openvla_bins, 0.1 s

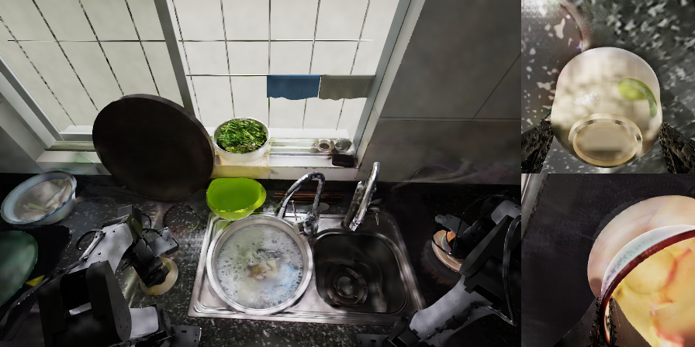R 597 247 773, 7 65 75, 86 -42 28, 9. L -331 298 784, 2 67 74, 71 52 -48, 94. Camera 832, -2 -67 -74

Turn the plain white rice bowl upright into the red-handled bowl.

128 128 128 128 128 128 0 128 128 128 128 128 128 255
